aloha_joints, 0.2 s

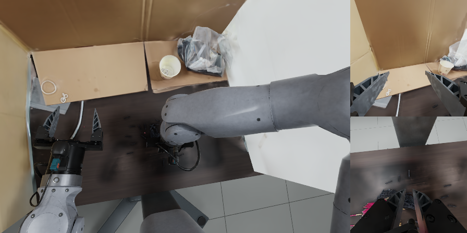R joints 9 -78 -51 -103 16 -13 41, 216 -35 62, -35 5 -94, 12 99 0, 14. L joints 138 -65 -92 -135 -20 11 8, 351 202 196, 95 -13 -29, -14 -99 -1, 83. Camera 271 68 713, 9 -22 -97, -10 -97 21
[2.417, -1.136, -1.600, -2.353, -0.341, 0.186, 0.141, 1.00, 0.156, -1.369, -0.899, -1.793, 0.273, -0.228, 0.713, 0.17]

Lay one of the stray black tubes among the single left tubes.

[2.417, -1.136, -1.600, -2.353, -0.341, 0.186, 0.141, 1.00, 0.145, -1.380, -0.897, -1.799, 0.272, -0.230, 0.713, 0.17]
